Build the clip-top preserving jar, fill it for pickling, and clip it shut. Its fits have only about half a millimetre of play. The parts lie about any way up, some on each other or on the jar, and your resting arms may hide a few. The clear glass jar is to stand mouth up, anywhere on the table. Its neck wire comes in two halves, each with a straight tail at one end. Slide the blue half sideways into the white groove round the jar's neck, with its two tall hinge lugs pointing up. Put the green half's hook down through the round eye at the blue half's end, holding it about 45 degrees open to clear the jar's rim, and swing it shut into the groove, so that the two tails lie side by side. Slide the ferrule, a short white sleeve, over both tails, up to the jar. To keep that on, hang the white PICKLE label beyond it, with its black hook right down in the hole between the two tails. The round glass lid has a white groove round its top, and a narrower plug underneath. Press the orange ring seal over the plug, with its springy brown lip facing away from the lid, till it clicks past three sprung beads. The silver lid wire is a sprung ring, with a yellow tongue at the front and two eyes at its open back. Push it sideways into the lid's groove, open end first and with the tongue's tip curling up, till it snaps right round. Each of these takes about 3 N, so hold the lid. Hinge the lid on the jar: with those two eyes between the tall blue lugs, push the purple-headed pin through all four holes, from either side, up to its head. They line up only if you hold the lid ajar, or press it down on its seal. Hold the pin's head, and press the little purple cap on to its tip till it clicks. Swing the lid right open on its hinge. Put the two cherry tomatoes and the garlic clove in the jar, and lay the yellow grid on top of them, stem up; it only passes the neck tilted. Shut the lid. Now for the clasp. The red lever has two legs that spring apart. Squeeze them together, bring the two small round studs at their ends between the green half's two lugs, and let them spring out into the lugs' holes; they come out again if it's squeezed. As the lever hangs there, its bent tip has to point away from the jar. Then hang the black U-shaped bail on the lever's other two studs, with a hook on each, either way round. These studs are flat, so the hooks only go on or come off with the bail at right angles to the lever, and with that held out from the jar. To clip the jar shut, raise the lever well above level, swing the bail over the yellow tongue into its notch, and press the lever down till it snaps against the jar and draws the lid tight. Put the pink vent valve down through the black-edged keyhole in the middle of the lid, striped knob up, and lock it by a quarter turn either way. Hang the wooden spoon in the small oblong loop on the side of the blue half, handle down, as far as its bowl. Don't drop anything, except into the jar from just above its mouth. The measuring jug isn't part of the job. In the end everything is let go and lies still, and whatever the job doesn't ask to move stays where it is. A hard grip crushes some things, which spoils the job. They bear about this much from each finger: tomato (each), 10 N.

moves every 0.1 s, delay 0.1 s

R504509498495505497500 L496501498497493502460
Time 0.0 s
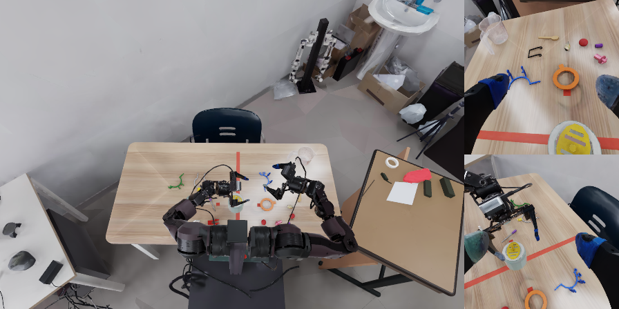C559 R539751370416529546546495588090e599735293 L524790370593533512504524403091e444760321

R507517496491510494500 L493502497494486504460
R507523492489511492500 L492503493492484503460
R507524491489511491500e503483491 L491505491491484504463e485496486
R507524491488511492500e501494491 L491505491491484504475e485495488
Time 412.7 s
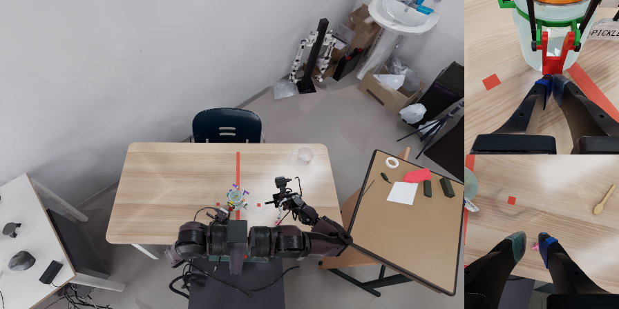C559 R557792360491591541597499522012e597741298 L500829358546543578586501449000e446768291

R506513496490512506512 L484487481
R508514495488514507507 L474482484493498503500
R507513496490513506500 L469480492487495507500
R506509498493510504500 L474478500490495506500
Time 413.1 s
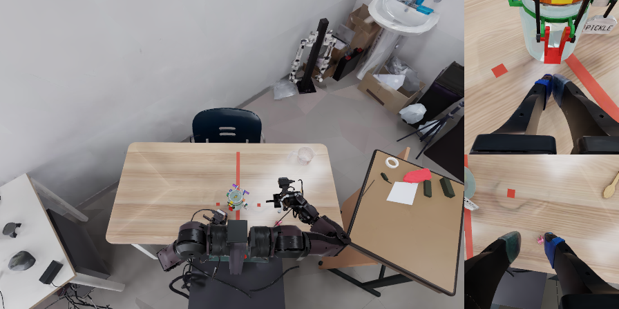C559 R559797358489595530599509507023e596743298 L493823354543551574587500450000e439764288

R505509497492509504500 L476477503490496505500
R505510496491511505500e493512499 L473478504487495505500
R505510498492511505500e492514498 L475475508490495505500
R504511498492510505500 L475475508490496506500
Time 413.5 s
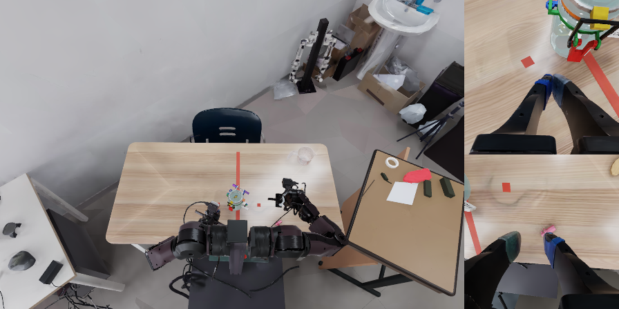C559 R560801357486597521599515493023e595746299 L484815355534565568590498456000e430756289

R506512496491511505500 L474474508488495506500
R505510497492510505500 L475473511490495505500
R505509497492510505500 L476473510490496505500
R504510496491511505500e491513500 L474472510489495506500
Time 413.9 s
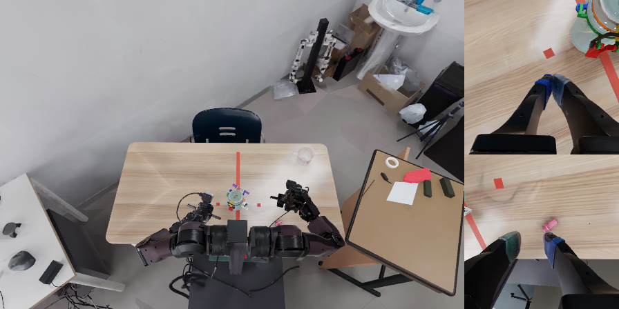C559 R562806354483598511596519478023e592750299 L475806357525579556593497463000e424749293

R505508499493511505500e490514500 L476472511491496506500
R504509499493511505500 L477471511491496505500
R505512496491511505500 L475471510490495506500
R504510497491510505500 L476471512492495506500
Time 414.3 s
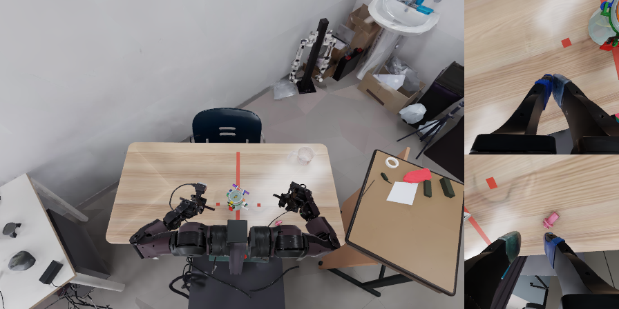C559 R565810353478597503590522463023e590753299 L465797360515589543595499469000e421744298

R505510498491512506500 L488481510497497503500
R506512497489514506500 L496491506
R507514496488515507500 L499499501
R506513497488515507500
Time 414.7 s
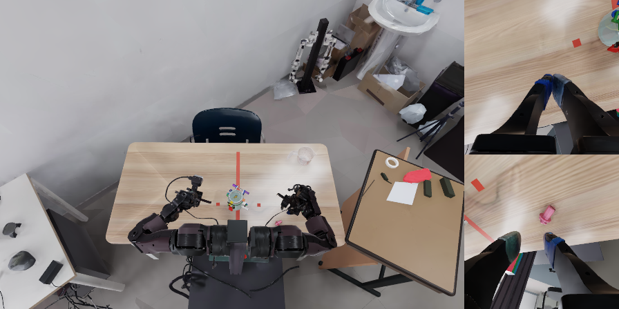C559 R567815351470595493580522445023e588755301 L463792362512590542596501471000e421742300

R506514497488515507500
R506514498488515507500e489508512
R505513497489514507500e489508512
R504510499491512506500
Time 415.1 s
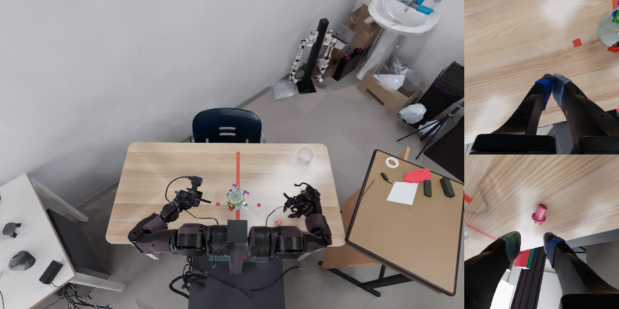C559 R569821348458590484565517426023e585757305 L462792362511590541596501471000e421742300

R504507500493510505500
R503504502497506502500
R502503502497504502500
R502504501496505503500
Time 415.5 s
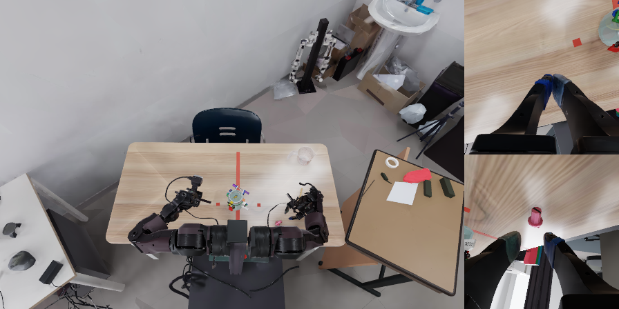C559 R571823348453586482557514419023e583758308 L462792362511590541596501471000e421742300

R502505500495507503500
R502505500495507503500
R502504501496505503500
R501502502498503502500
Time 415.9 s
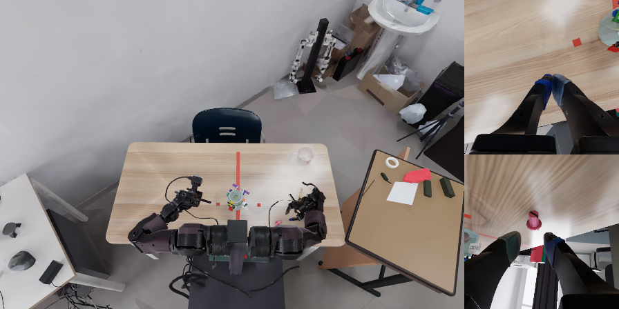C559 R572825347448583481550511414023e581759311 L462792362511590541596501471000e421742300

hold
hold
hold
hold
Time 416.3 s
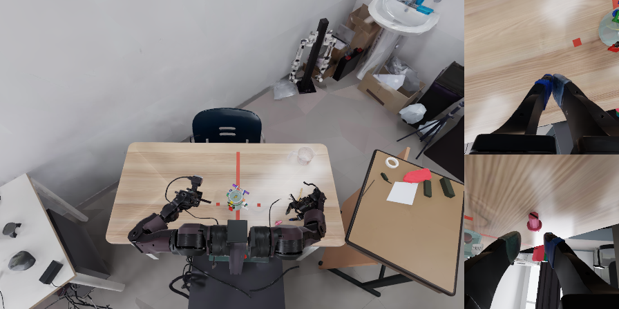C559 R572826347447583481549511413023e581758312 L462792362511590541596501471000e421742300

hold
hold
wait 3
R494507498499499499500
R490512496
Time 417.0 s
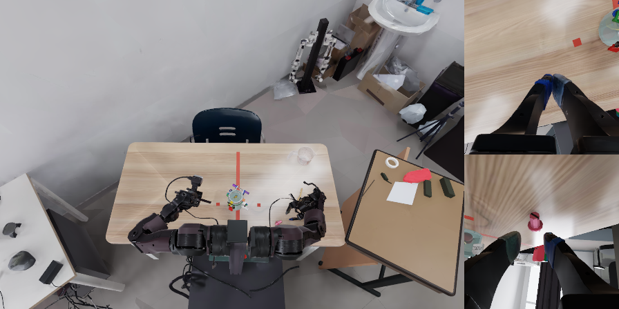C559 R571826347447583480549511413023e580759313 L462792362511590541596501471000e421742300

R491511496
R494510495
R495511495498500499500
R493511495
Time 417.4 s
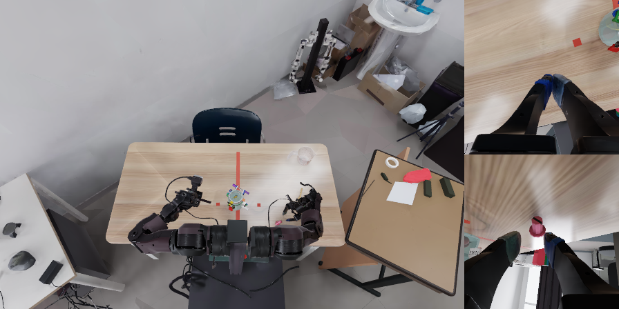C559 R568830346448583479550510414023e578760313 L462792362511590541596501471000e421742300

R494509496
R497504499
R498505499
R498506499
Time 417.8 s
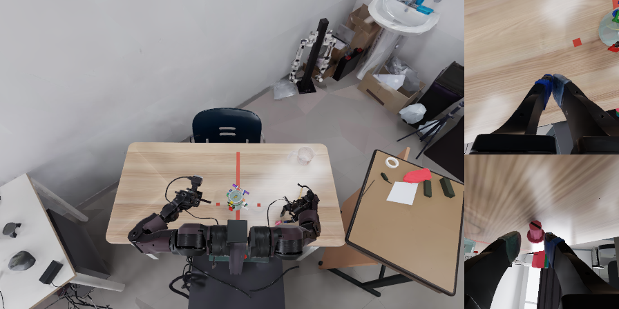C559 R566832346448583478550509414023e577761313 L462792362511590541596501471000e421742300

R496507498
R497507498
R498505499
R500502499
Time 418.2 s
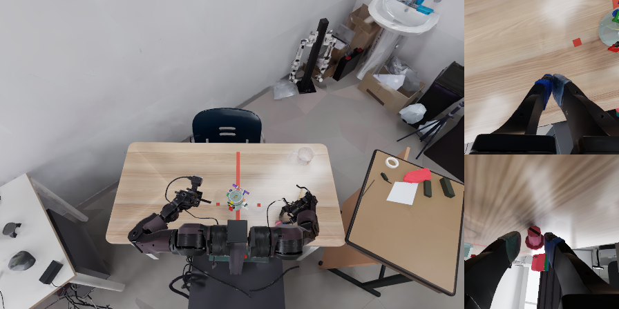C559 R564834345448582478550509414023e576762314 L462792362511590541596501471000e421742300

hold
hold
R502501500
R502501500
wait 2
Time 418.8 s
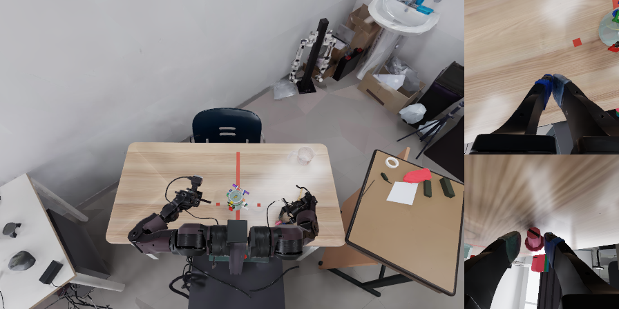C559 R565835345448583478550509414023e575762314 L462792362511590541596501471000e421742300

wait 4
R500500500499500500476
R500500500499500500476
R499499501500500500486
R498499501500500500487
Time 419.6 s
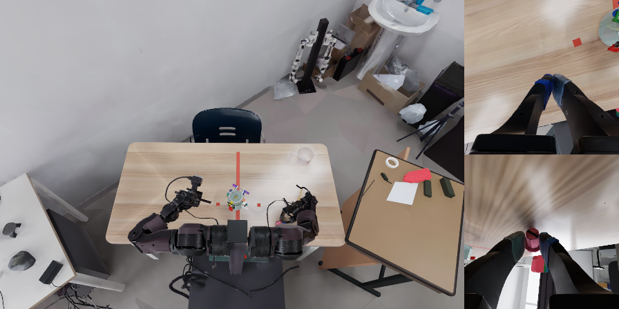C559 R565835345448583478550508414014e575762314 L462792362511590541596501471000e421742300

R499500500500500501487
hold
hold
hold
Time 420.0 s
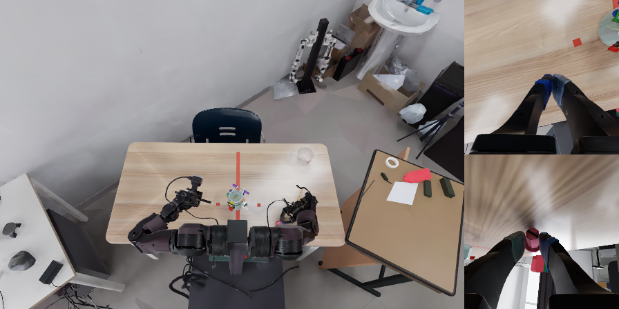C559 R565835344448583478550508414014e576761314 L462792362511590541596501471000e421742300

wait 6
R505491502
R511483504
R514480505 L500500500
R513480505
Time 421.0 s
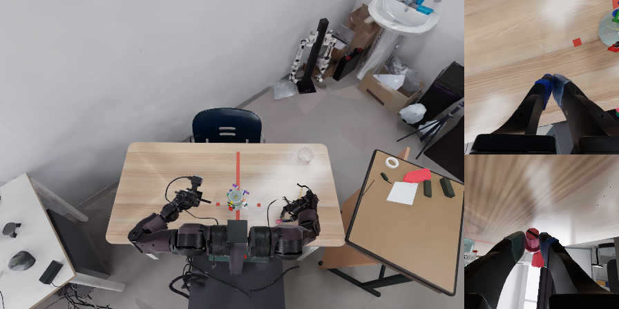C559 R567830346447582478550509414014e577761313 L462792362511590541596501471000e421742300

R502482506507495499490
R495484506513490500490
R487486504515487501490
R486487504515487500490
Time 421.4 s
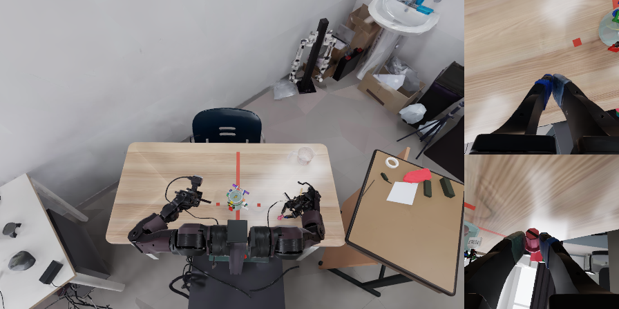C559 R565823349449584483559520422014e581760308 L462792362511590541596501471000e421742300

R483486505516487501490
R484486505516487501490
R484486504516487501490
R484486505516488501490
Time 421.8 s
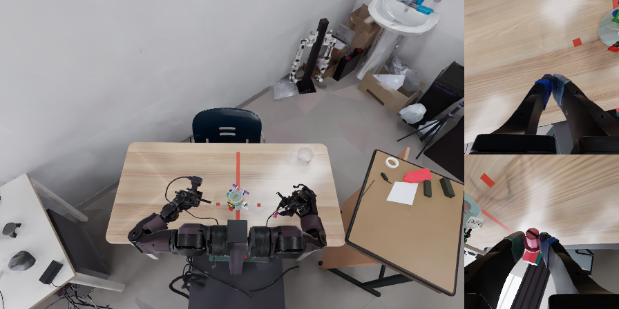C559 R557818352450586493572537441014e581761303 L462792362511590541596501471000e421742300

R483486505516488501490e497505488
R484486505516487500490e496505490
R481486506516487501490
R481486505515487501490
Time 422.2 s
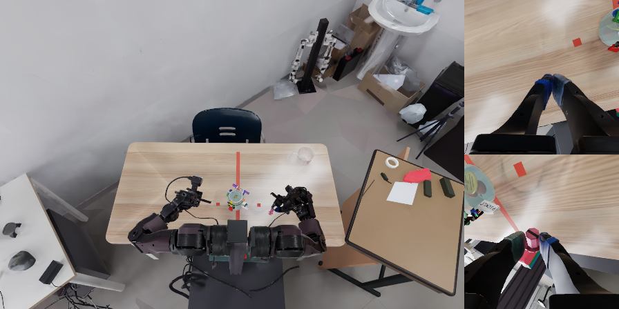C559 R550812355449586504580549465014e581762299 L462792362511590541596501471000e421742300

R482486506515488501490
R482486506516488501490
R481487506516487501490
R481487505516487501490
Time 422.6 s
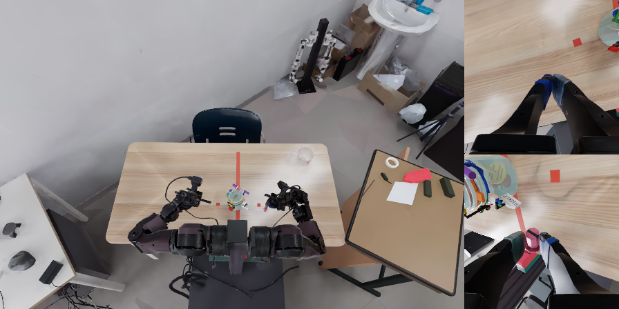C559 R543807358446583513583555491014e580763298 L462792362511590541596501471000e421742300

R481486505516487501490
R480487504515487501490
R481487505515487500490
R480486505516487501490
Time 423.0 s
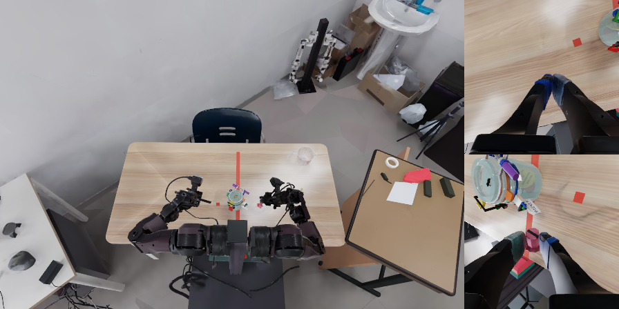C559 R536802360442579520582555518014e579763297 L462792362511590541596501471000e421742300

R480486506516487501490e494504500
R480486506516487501490e493504501
R480484507516487502490
R481484507516488501490
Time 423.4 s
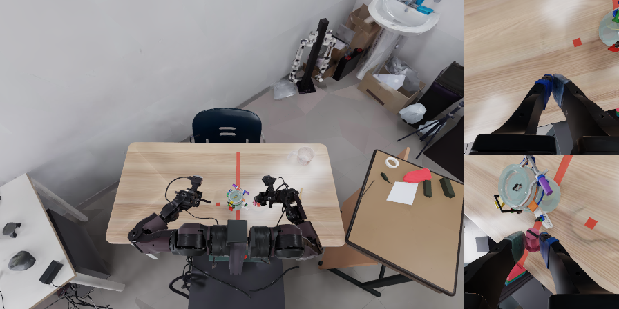C559 R528796362436573526575550545014e578764298 L462792362511590541596501471000e421742300

R480486507517488501490
R479487507517487501490
R481493506515487501490
R483498506514488501490
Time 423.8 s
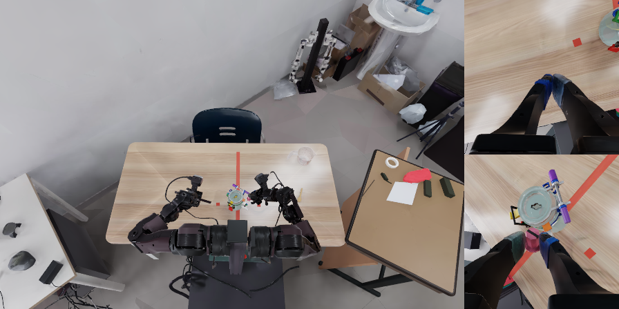C559 R520792365430565530564537568014e576765300 L462792362511590541596501471000e421742300

R484504506513489501490
R484506506513490501490
R483506506513490501490
R483506505513489501490e501498510
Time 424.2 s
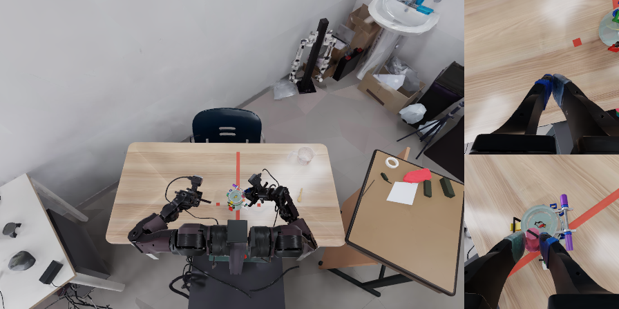C559 R514793368425559530552523582014e574766302 L462792362511590541596501471000e421742300

R483506505513489501490e504495513
R488507505512489500490
R494506504507494499490
R494504504506496500490 Le502504497
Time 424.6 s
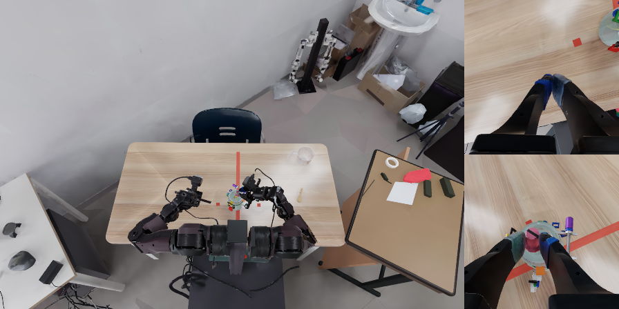C559 R508796369420553529540510591014e574765306 L462792362511590541596501471000e421742300

R491502503508494501490e505494511 Le502504497
R492503503507494500490e508491513
R497505503506496498490
R501506504503499499490
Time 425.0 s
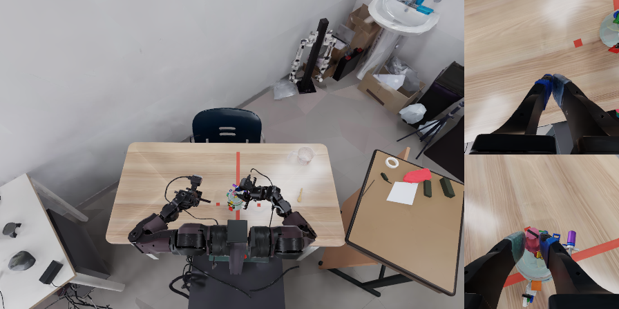C559 R504796370417549527532502595014e575764309 L462792362511590541596501472000e421743300

R502508501
R502508500e509492508
R500505499e511489509
R504504501
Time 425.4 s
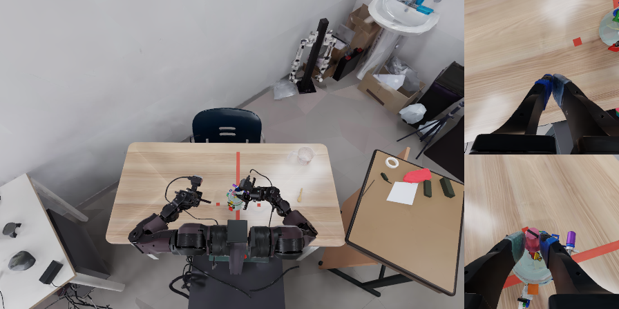C559 R504799370417549526531502595014e575763311 L462792362511591541596501472000e421743300

R504501503
R502500502
R502500501
R503500501
R502500501
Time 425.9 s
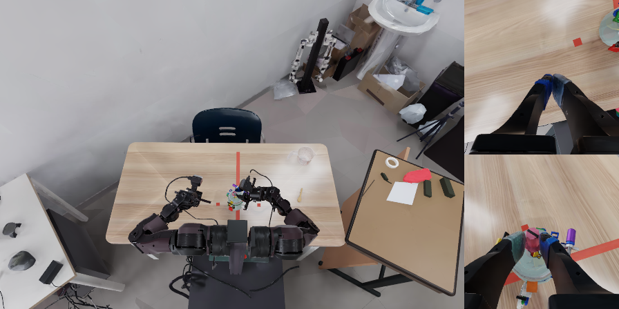C559 R504799370417549527531501595014e577762312 L462792362511591541596501472000e421743300

hold
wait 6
R501501499501501502490
R502502498502501505490
R504508497502501503490
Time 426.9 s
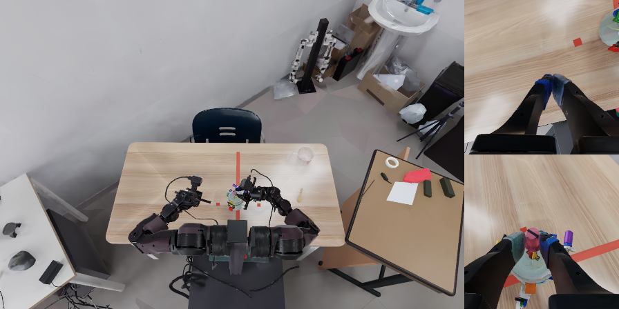C559 R504798371415545529532500595014e577761312 L462792362511591541596501472000e421743300

R505512497e506494504
R503511498e506492507
R502507499
R501501502
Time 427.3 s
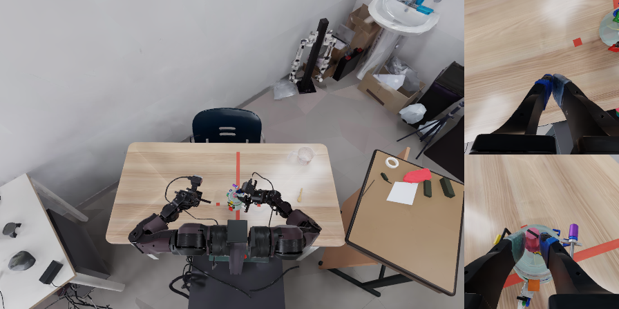C559 R505802370416545530533500594014e579760312 L462792362511591541596501472000e421743300

hold
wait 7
R501499500
R501500500
R500501500
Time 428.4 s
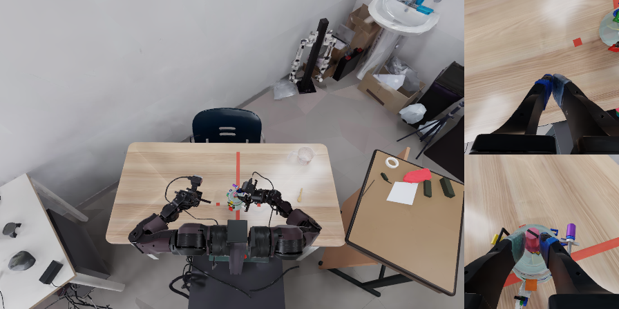C559 R506801370416545530533500594014e579760313 L462792362511591541596501472000e421743300

Re503495505
Re503495505
hold
hold
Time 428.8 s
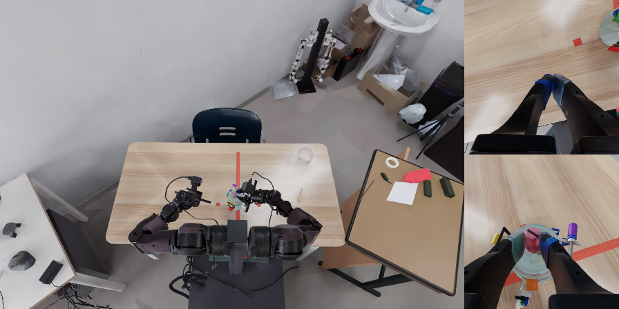C559 R505802370416545529533500594014e580759314 L462792362511591541596501472000e421743300

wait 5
R501502500
R501504500499501499490
R500506499
R499507498
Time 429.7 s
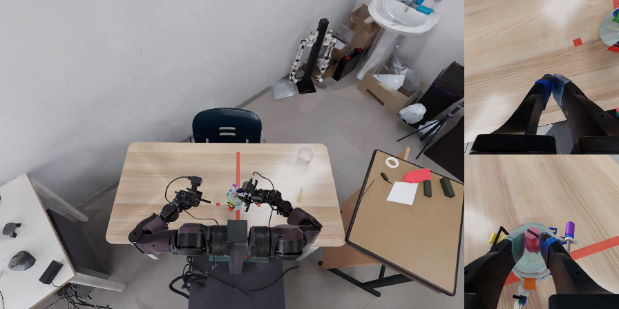C559 R506802370416545530534500594014e580759314 L462792362511591541596501472000e421743300

R499507498
R499508498e501496506
R499510497e501496507
R500500500500500500490
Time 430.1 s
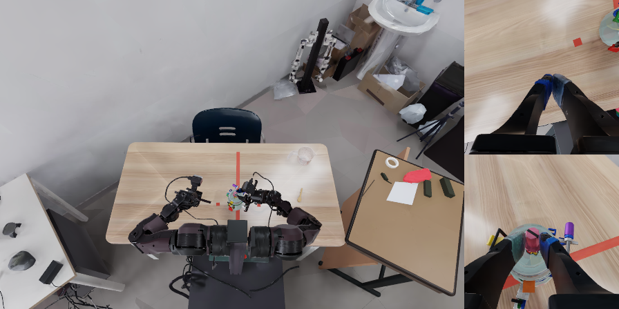C559 R505803371415543531534500594014e579758315 L462792362511591541596501472000e421743300

R500500500500500500490
R500502499
R500502498
R500503498
R499502498
R500503498
R500502498
R499502498
R499499499
R499497499
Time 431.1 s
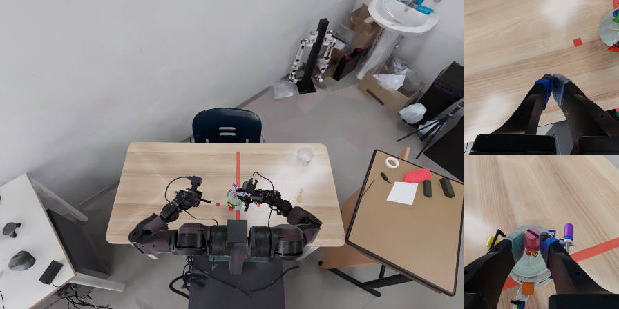C559 R505802371415542531535501594014e580757316 L462792362511591541596501472000e421743300

R501496497499498498490
R502495494499497497490
R502496496500497498490
R500498498
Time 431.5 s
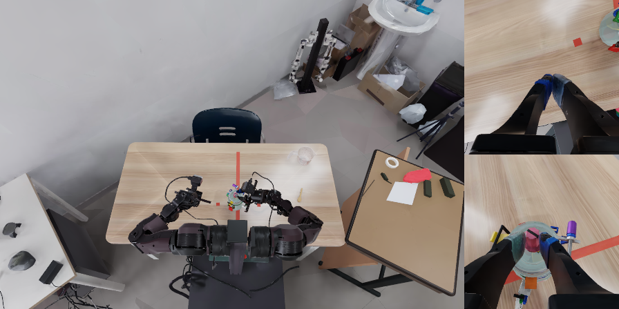C559 R506802369416547528532500595014e581757316 L462792362511591541596501472000e421743300

R499501500e501496505
Re501496505
R501500502
R502500502
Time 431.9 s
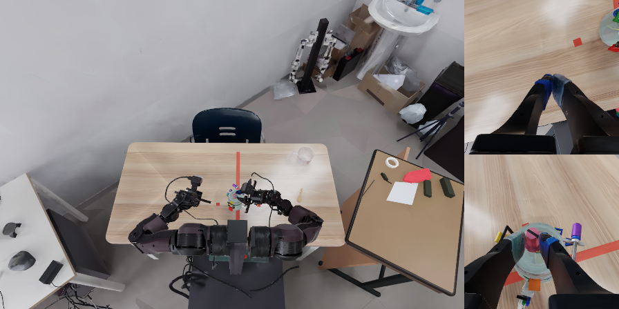C559 R505802369415545527530500595014e581756317 L462792362511591541596501472000e421743300

R502500502
R502500502
R502499502
R502500502
R502500502
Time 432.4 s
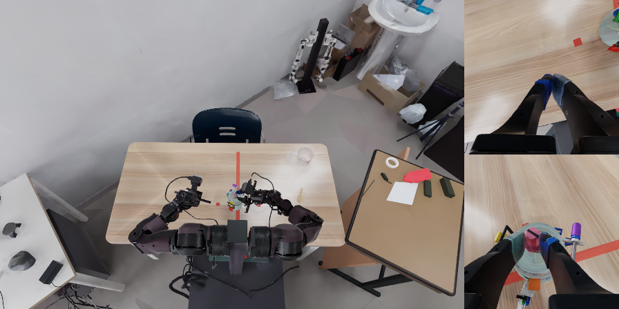C559 R505802369415545527531500595014e581756317 L462792362511591541596501472000e421743300

hold
hold
hold
hold
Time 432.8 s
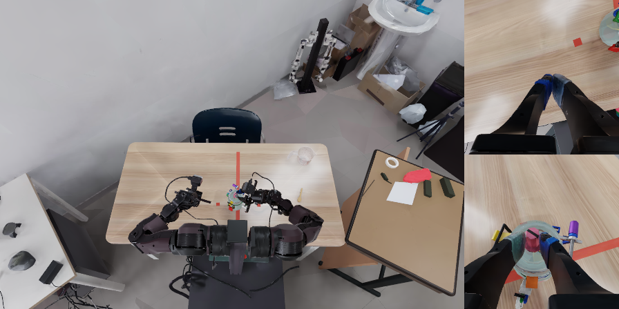C559 R506803369415546528531500595014e581756317 L462792362511591541596501472000e421743300

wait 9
R499497500500501501490
R498495500
R499497500
R500500500
hold
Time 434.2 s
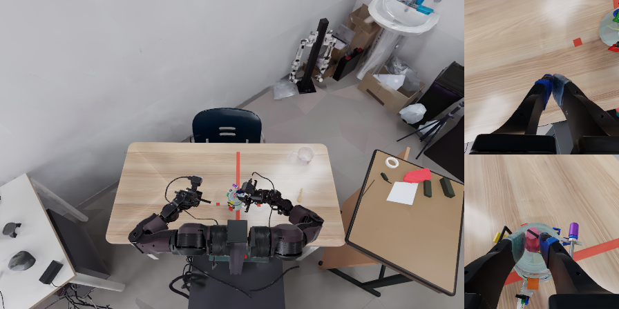C559 R505802369415545528532500595014e581755317 L462792362511591541596501472000e421743300

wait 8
R500500500499501500490
R501499500
R501501500
R500502500
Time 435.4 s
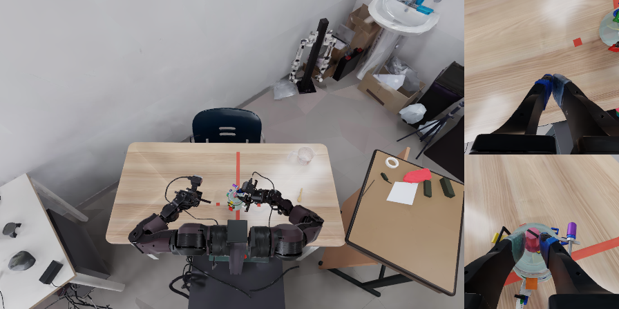C559 R506802370416545529533500594014e581756317 L462792362511591541596501472000e421743300

R500502499
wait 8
R500502500
R500504500
R500505499
R499506498
